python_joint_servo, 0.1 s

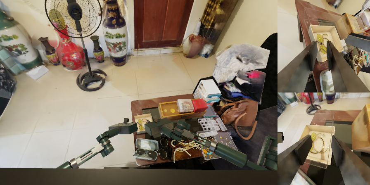R joints -71 74 28 -83 -6 39 55, 505 -73 98, 64 36 -69, 36 -92 -15, 38. L joints -81 -91 140 -85 19 32 -56, 483 42 93, 55 -50 -67, -19 -85 49, 17. Torso joints 16. Base. Camera 108 0 914, 62 1 -79, 1 -100 0
right.servo_j([-1.244, 1.289, 0.486, -1.449, -0.107, 0.688, 0.961])
right.gripper.move(0.038)
left.servo_j([-1.405, -1.586, 2.437, -1.481, 0.339, 0.558, -0.984])
left.gripper.move(0.017)
torso.move(0.016)
base.move(0.000, 0.000, 0.000)

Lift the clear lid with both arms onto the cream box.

right.servo_j([-1.248, 1.287, 0.485, -1.451, -0.103, 0.676, 0.964])
right.gripper.move(0.037)
left.servo_j([-1.406, -1.592, 2.440, -1.476, 0.341, 0.552, -0.984])
left.gripper.move(0.016)
